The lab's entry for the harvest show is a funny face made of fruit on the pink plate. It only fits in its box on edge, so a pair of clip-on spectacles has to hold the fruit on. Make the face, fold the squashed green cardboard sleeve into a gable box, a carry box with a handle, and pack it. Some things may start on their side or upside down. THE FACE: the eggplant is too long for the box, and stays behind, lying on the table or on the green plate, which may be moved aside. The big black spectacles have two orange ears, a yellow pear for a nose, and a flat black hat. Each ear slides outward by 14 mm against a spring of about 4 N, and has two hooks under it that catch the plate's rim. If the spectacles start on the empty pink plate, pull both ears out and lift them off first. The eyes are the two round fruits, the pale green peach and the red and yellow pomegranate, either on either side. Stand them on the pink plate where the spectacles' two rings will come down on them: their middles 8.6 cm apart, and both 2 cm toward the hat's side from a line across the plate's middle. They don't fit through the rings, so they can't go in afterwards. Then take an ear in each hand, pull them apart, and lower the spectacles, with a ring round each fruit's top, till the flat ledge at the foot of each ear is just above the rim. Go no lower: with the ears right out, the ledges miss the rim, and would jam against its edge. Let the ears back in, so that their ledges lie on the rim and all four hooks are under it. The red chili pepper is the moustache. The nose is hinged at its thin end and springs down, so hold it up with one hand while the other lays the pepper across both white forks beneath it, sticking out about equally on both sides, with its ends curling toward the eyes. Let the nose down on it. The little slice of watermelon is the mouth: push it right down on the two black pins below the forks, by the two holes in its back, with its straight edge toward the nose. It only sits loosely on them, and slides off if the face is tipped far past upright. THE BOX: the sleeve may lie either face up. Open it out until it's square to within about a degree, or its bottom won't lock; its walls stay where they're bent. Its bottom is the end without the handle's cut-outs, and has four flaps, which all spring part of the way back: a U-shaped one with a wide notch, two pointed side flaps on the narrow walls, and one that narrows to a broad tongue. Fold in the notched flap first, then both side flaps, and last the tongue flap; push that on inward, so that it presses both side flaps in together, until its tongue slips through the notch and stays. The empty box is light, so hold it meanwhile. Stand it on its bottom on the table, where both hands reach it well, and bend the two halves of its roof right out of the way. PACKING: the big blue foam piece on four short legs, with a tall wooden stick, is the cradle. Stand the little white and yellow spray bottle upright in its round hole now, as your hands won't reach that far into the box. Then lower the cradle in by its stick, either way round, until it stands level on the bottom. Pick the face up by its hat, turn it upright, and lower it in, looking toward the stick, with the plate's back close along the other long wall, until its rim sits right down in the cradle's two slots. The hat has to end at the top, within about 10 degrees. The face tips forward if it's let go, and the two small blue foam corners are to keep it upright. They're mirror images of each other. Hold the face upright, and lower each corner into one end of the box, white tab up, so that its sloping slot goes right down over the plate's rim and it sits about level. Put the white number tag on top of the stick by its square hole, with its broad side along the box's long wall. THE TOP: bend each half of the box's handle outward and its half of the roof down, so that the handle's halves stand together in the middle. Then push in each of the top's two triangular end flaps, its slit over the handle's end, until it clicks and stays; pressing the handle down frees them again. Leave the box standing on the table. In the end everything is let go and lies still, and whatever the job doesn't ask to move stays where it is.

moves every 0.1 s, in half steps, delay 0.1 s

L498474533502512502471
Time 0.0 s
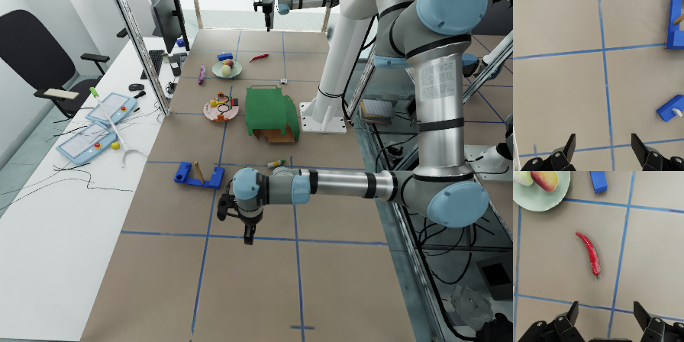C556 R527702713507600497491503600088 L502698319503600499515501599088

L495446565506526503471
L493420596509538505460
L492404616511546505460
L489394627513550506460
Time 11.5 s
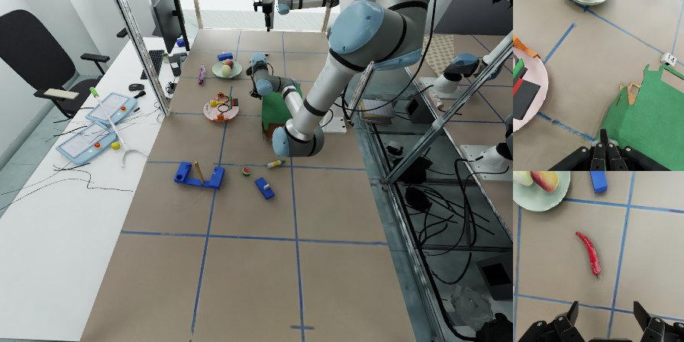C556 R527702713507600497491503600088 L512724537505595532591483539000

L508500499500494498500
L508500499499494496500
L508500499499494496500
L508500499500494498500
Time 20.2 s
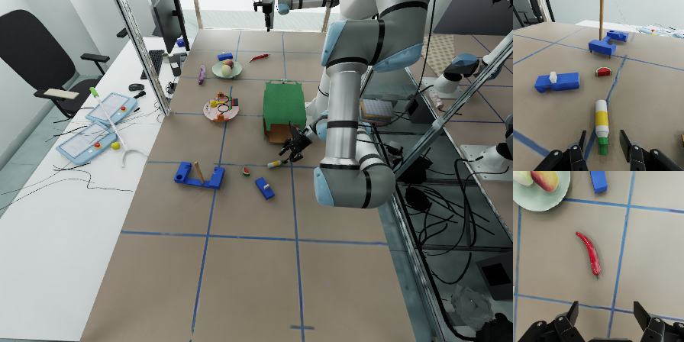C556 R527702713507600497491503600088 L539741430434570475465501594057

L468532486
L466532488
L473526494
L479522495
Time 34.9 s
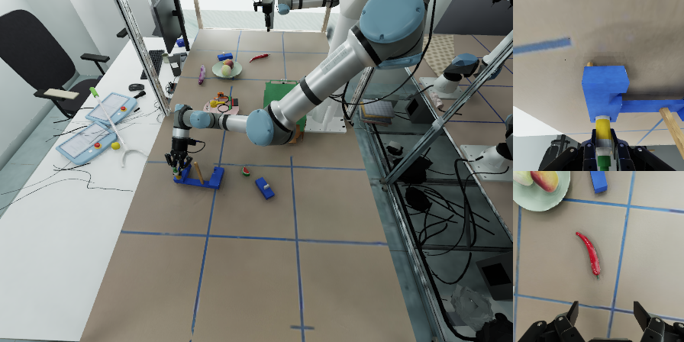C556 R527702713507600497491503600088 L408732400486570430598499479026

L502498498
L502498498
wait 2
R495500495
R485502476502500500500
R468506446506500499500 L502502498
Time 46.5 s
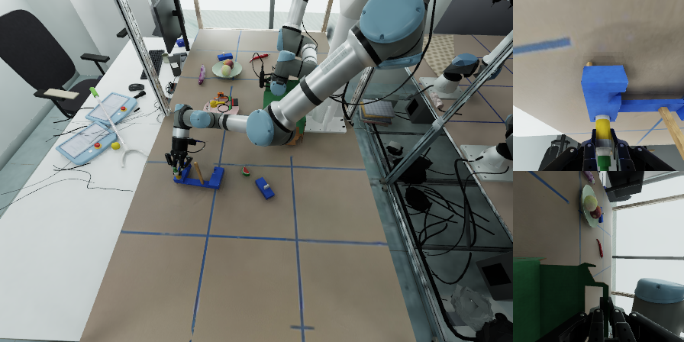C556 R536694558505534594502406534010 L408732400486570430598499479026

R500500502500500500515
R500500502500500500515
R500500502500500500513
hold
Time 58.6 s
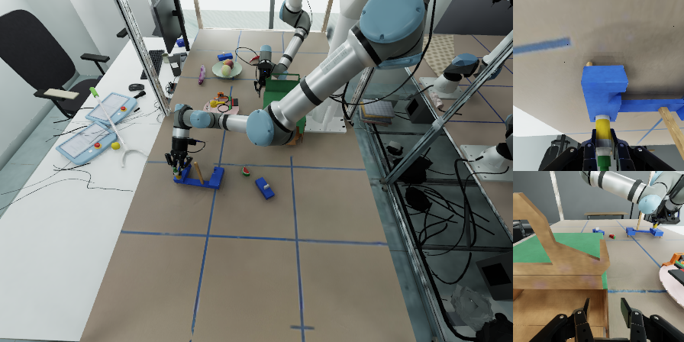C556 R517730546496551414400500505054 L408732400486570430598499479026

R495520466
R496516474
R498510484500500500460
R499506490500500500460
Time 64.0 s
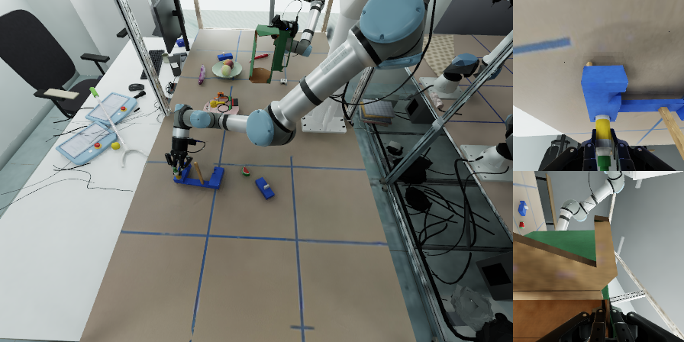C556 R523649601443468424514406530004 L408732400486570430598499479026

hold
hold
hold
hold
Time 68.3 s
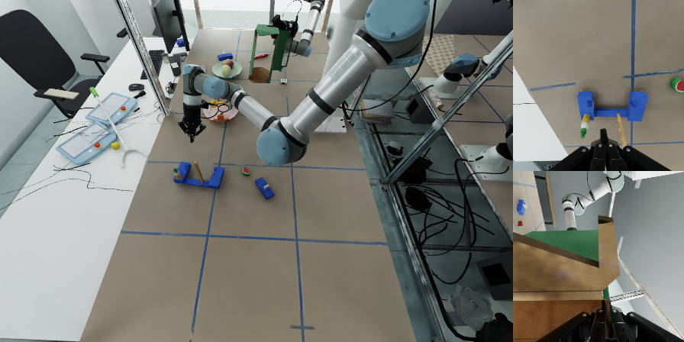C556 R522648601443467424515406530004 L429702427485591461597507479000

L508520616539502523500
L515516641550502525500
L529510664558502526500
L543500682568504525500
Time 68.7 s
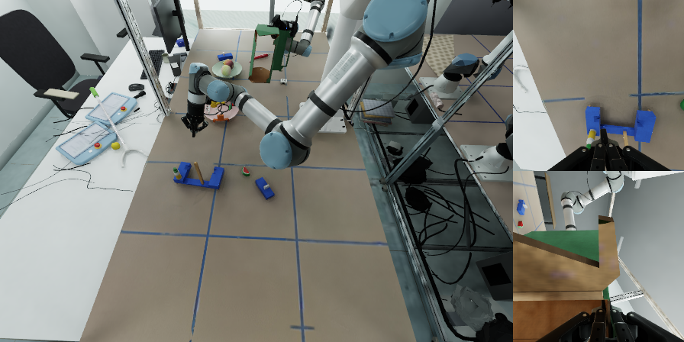C556 R522648601443467424515406530004 L429704440476594475596519480000

L563486697576504524500
L587470706581506519500
L610452711587506514500
L636434709592508508500
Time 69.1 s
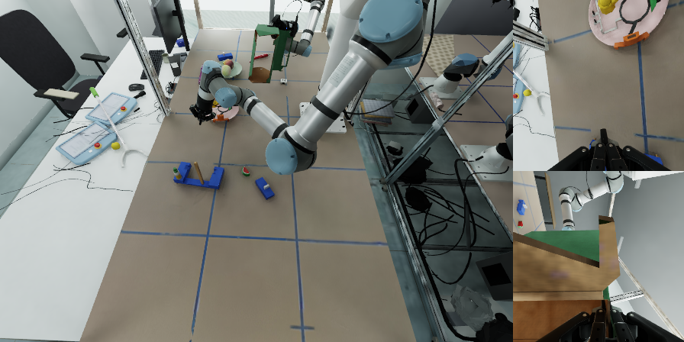C556 R522648601443467424515406530004 L437702465465593508593536488000

L661416702595512501500
L632430651572510498500
L648416639572512494500
L665404627573516488500
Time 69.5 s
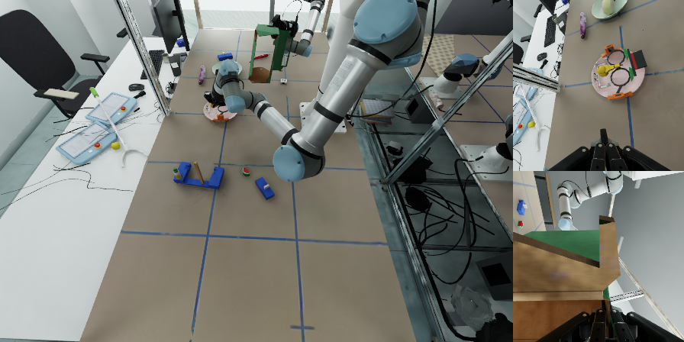C556 R522648601443467424515406530004 L451694486465585539592540497000

L692388621576518483500
L715372610580522479500
L672398579562518481500
L678394564560522480500
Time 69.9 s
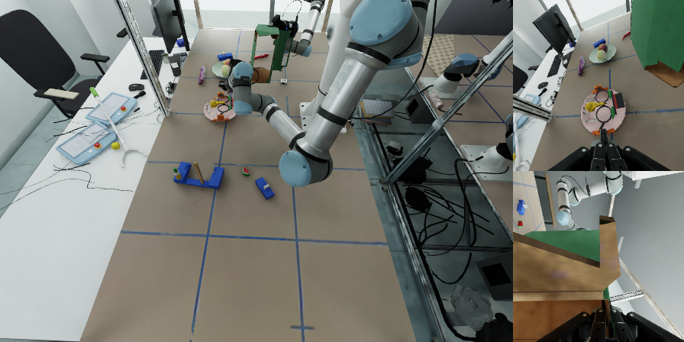C556 R522648601443467424515406530004 L472682500472571565594534502000

L680392548557524476500
L693386536557526474500
L697382523555528472500
L691388510551528473500
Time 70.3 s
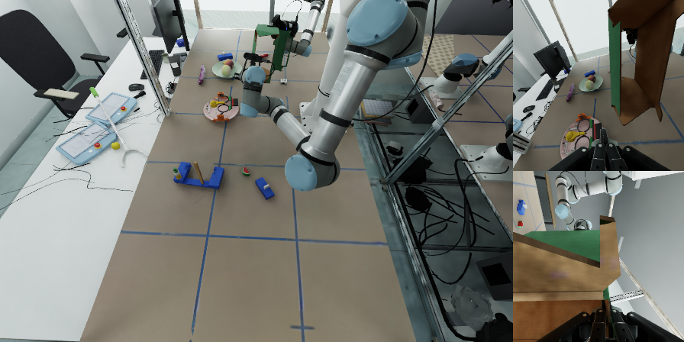C556 R522648601443467424515406530004 L494669507485554583597525501000

L673398498545528476500
L650412491537524479500
L621430487530520482500
L587450488520516487500
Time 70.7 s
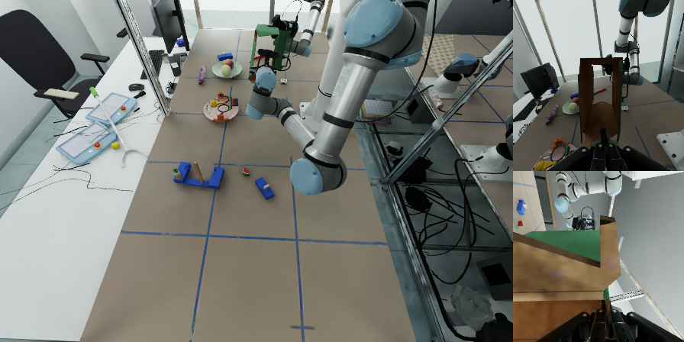C556 R522648601443467424515406530004 L515656507500538592599516494000

L557468492513510492500
L534482495507506495500
L518490500
L510496501
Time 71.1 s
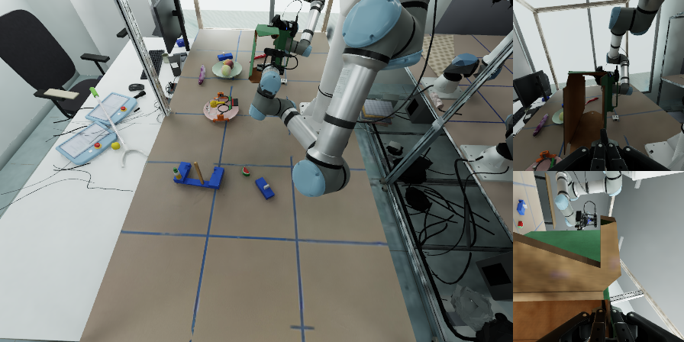C556 R522648601443467424515406530004 L523652506506532595599512490000

L506498501
L504500501
hold
hold
hold
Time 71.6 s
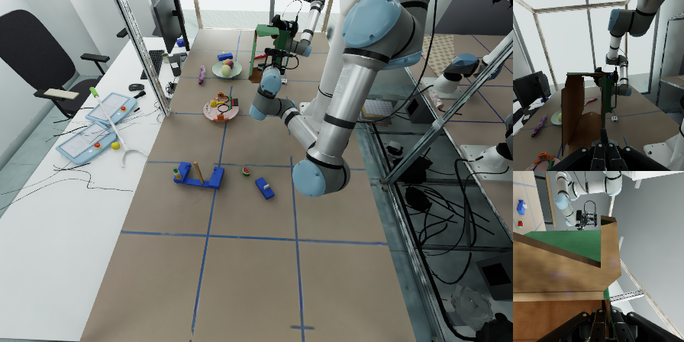C556 R522648601443467424515406530004 L524651506506531595599512490000

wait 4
L505494507500498502500
L510488517503494504500
L517482524503492504500
L517484522503492504500
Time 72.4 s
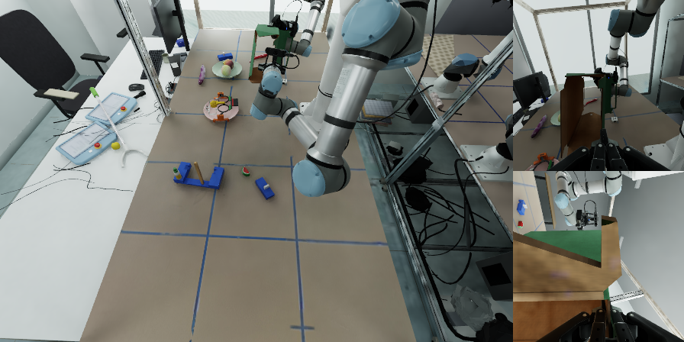C556 R522648601443467424515406530004 L524651507505531595599512490000

L520482526503492504500
L520482528503490504500
L522480531503490506500
L518484526503492504500
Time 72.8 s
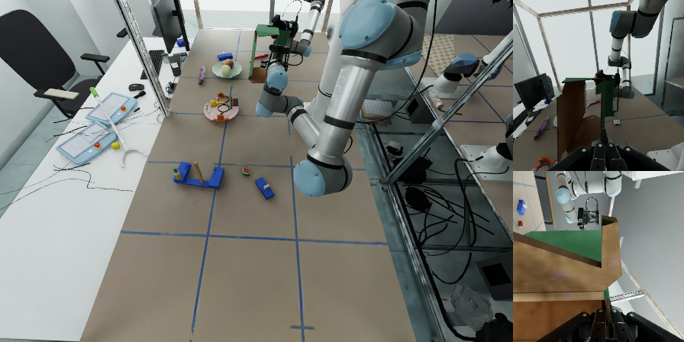C556 R522648601443467424515406530004 L527648511501529596599514495000

L520482528503492504500
L520482528503490504500
L522480529505490505500
L520482526503492504500
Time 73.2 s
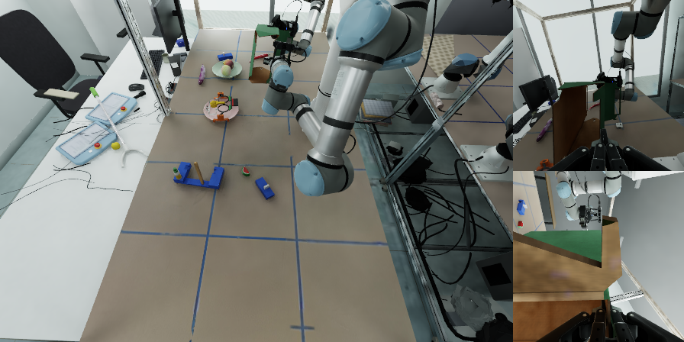C556 R522648601443467424515406530004 L529646514497528596599515498000

L520482528503492504500
L518482530503492504500
L519482534503490506500
L516484528503492504500
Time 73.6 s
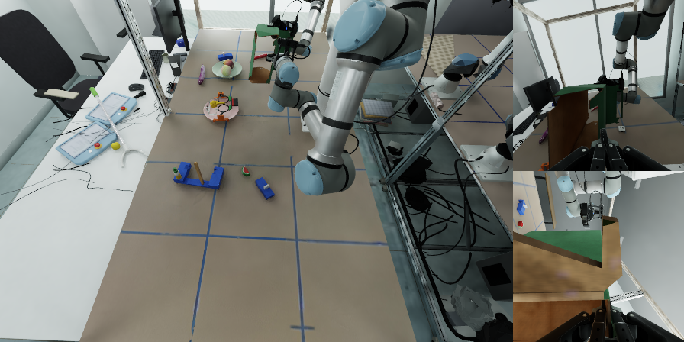C556 R522648601443467424515406530004 L531645517493527596599517502000

L515484532503492504500
L513486535503492504500
L511484539503492504500
L509488533503492504500
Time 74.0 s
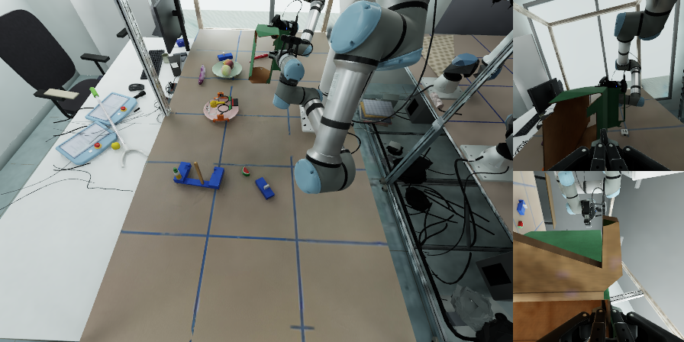C556 R522648601443467424515406530004 L533643521490526596598518506000

L507488535502492502500
L507488537502492502500
L506488542502492502500
L505490536500494502500
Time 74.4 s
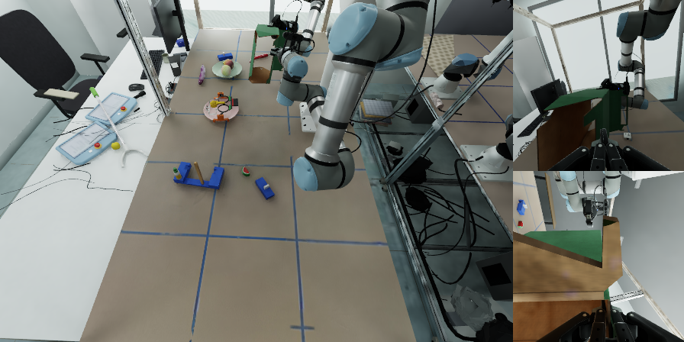C556 R522648601443467424515406530004 L534641525486525596598519509000

L503490538500494502500
L501490538500494502500
L500488542500494502500
L499490535
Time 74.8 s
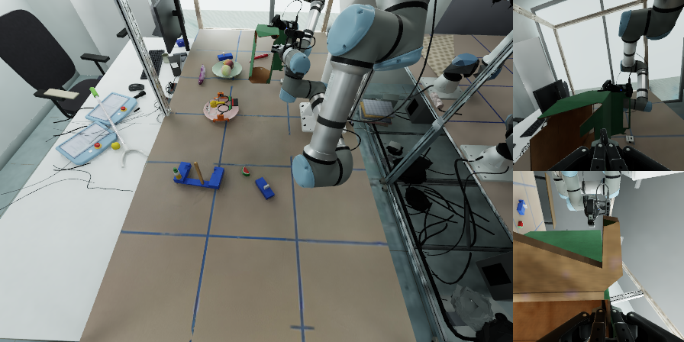C556 R522648601443467424515406530004 L534640530483525595597520512000

L488492530
L477496525
L467498525
L470500518
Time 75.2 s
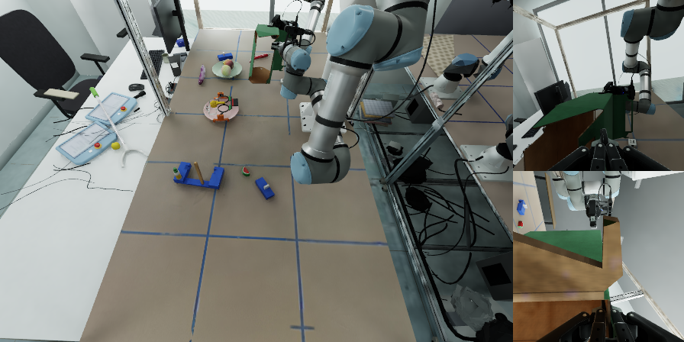C556 R522648601443467424515406530004 L533639534482524595597520513000

L468500520
L469502524
L465502527
L471502524
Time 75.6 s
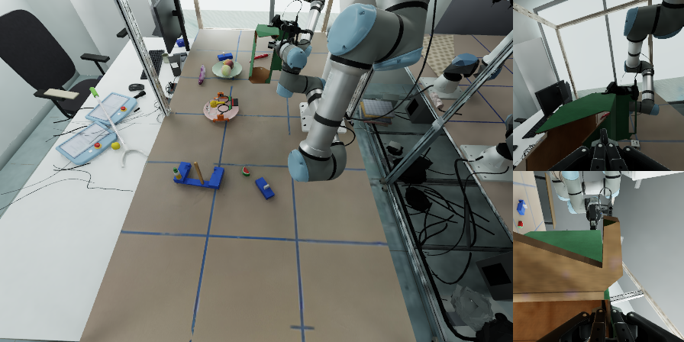C556 R522648601443467424515406530004 L530639536482524595597520514000

L474504528
L478506531
L479508537
L484506530
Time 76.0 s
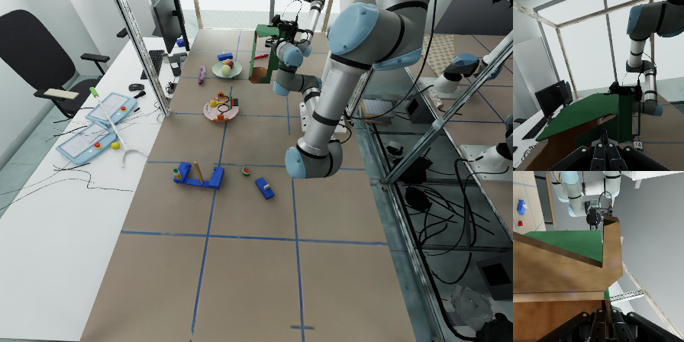C556 R522648601443467424515406530004 L527640540482524595597521514000

L486506532
L490508532
L493496509
L496486488
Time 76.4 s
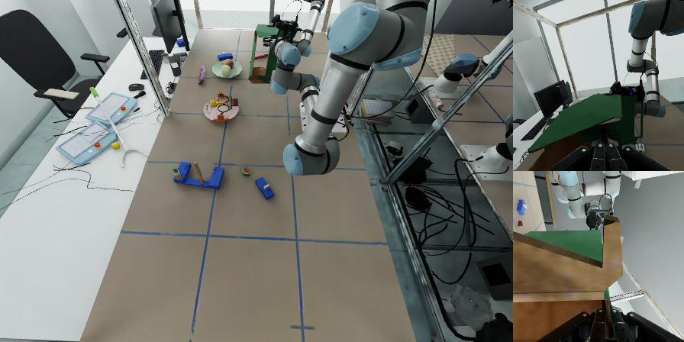C556 R522648601443467424515406530004 L525640544482524595597521514000

L500476468
L502468455
L504460453500498502500
L504454455
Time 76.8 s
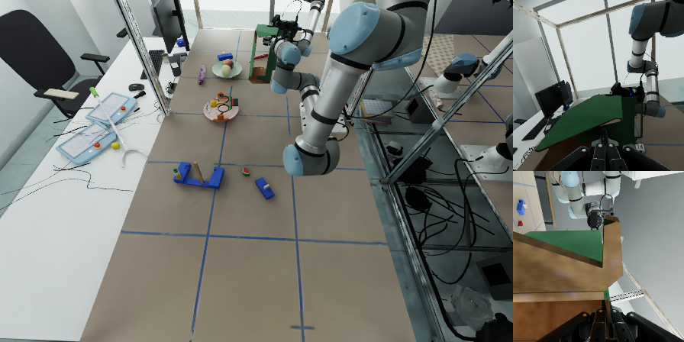C556 R522648601443467424515406530004 L525638541482524595597521514000

L506446471502494502500
L506440485502494502500
L506436499502492502500
L507434507502490502500
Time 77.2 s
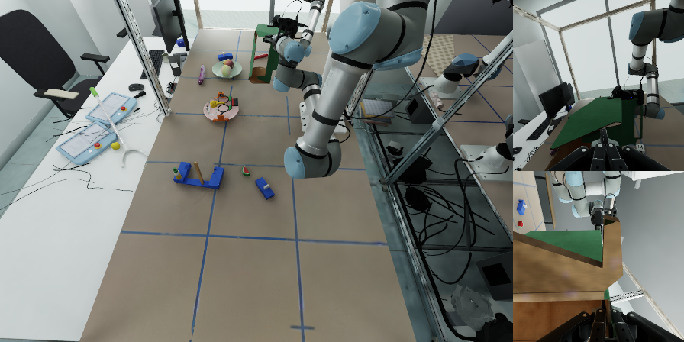C556 R522648601443467424515406530004 L526632537480524595597521515000

L507448509500492502500
L505462507
L491478507500496502500
L479488509500494502500
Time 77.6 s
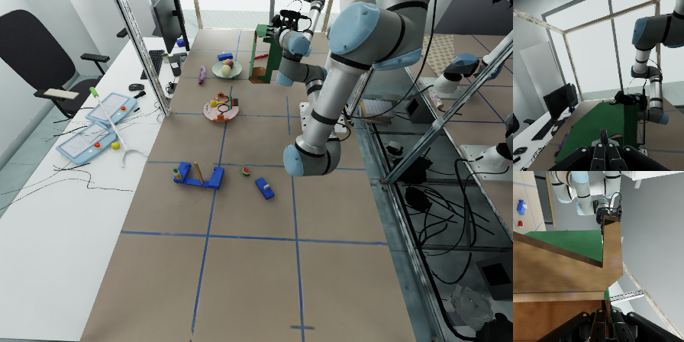C556 R522648601443467424515406530004 L526626538476523594596522519000

L467492511503494504500
L465496509503492504500
L461498511502492502500
L461498511502492502500
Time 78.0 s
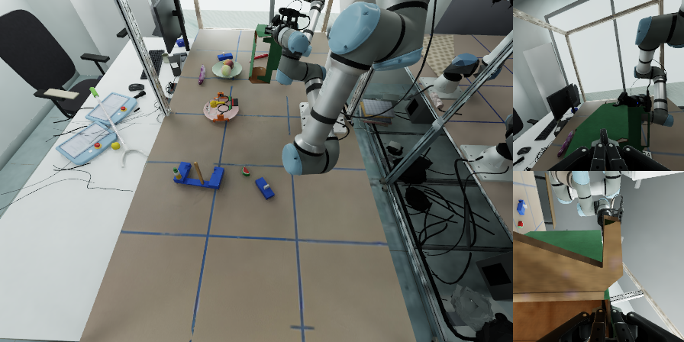C556 R522648601443467424515406530004 L524625539474522594595523521000

L459498512500492502500
L461498511500492502500
L469498508500494502500
L478500505
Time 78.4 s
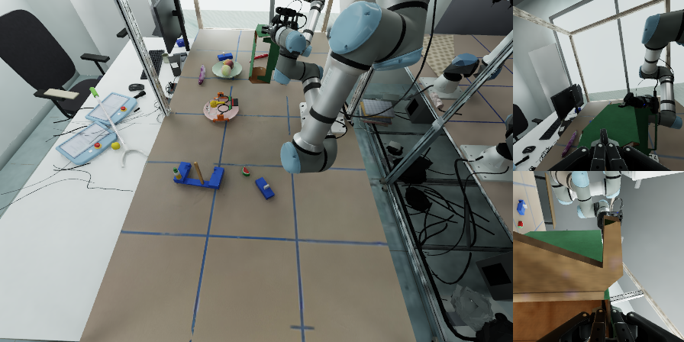C556 R522648601443467424515406530004 L519624541471521593594523524000

L486500502
L490506499
L492512497
L493518495
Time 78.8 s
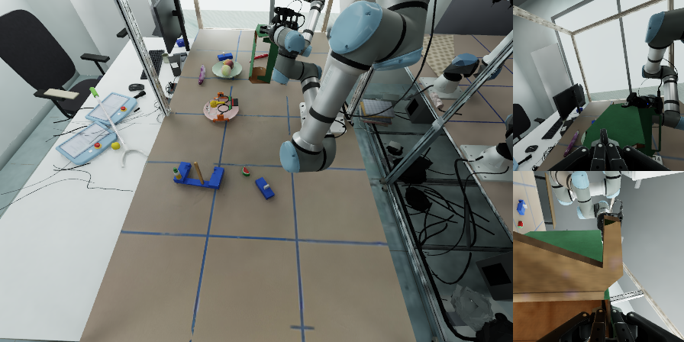C556 R522648601443467424515406530004 L517625541470521593594523525000

L493522493
L493522491
L495522491
L495518493
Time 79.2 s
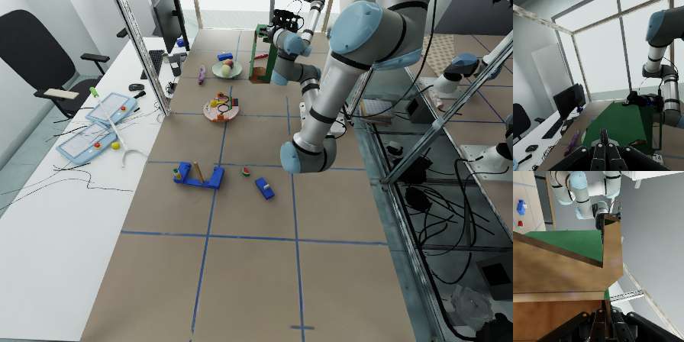C556 R522648601443467424515406530004 L517627540469521593594523526000

L495518495
L496516499
L496516501
L498516500
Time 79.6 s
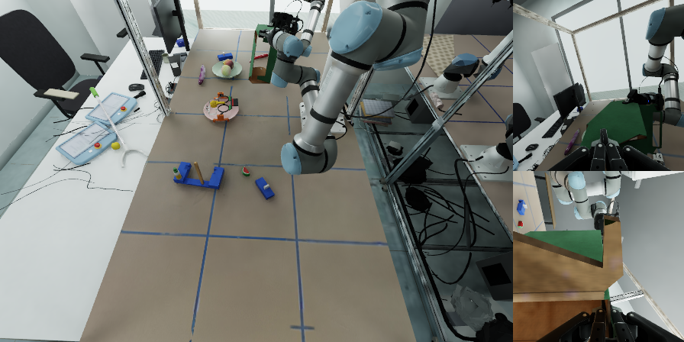C556 R522648601443467424515406530004 L516628540469521593594523526000

L498514500
L498514500
L498512500
L498512500
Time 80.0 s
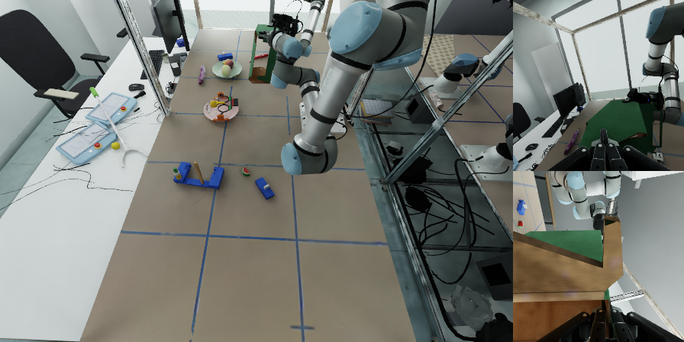C556 R522648601443467424515406530004 L516630540469521593594523526000

L498512500
L498512500
L498512500
L498510502
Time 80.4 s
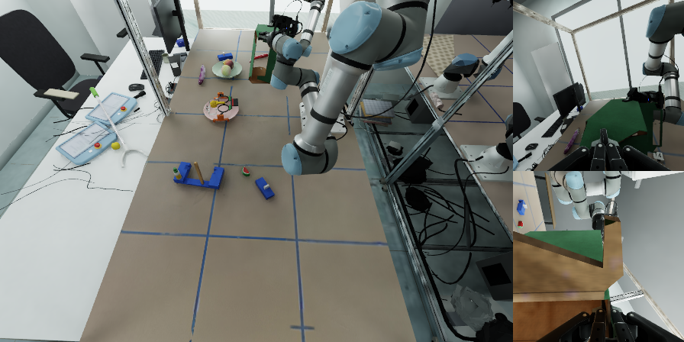C556 R522648601443467424515406530004 L516631540469521593594523526000

L498510502
L498510502
L498510500
L498510500
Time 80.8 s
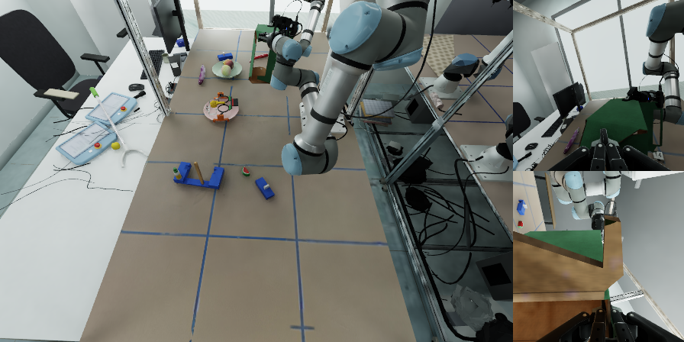C556 R522648601443467424515406530004 L516632540469521593594523526000

L498508500
L498506500
L498506500
L500504500
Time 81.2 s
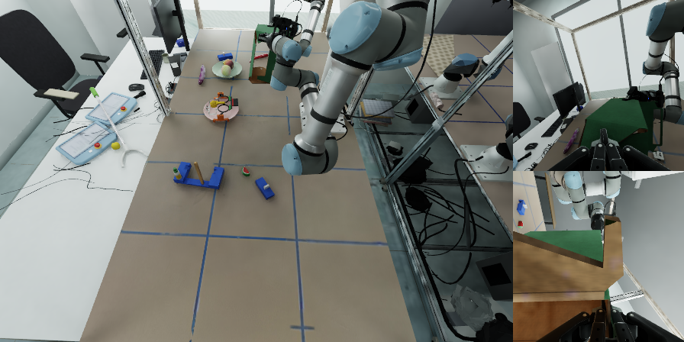C556 R522648601443467424515406530004 L516632540469521593594523526000

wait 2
L499512506
L498520514
L497530521
L499524520
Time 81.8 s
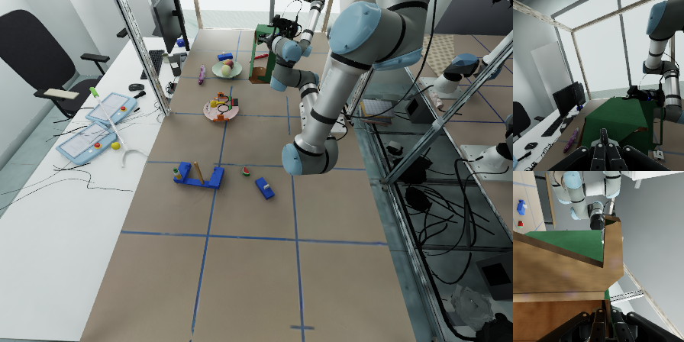C556 R522648601443467424515406530004 L516634541469521593594523526000

L499524520
L499522520
L507516507
L513510492500504500500
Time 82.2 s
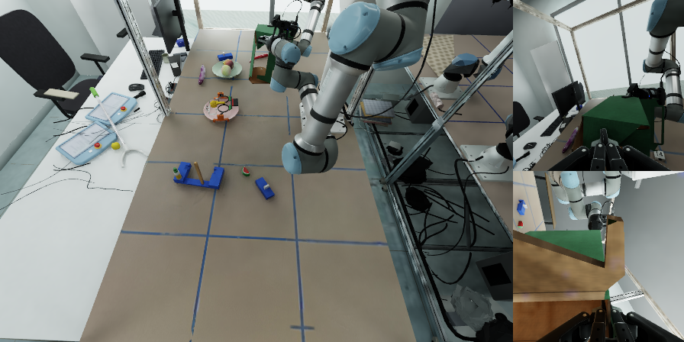C556 R522648601443467424515406530004 L515637543469521593594523526000

L519504479
L524502468498506498500
L527496462500508498500
L529494460498508498500
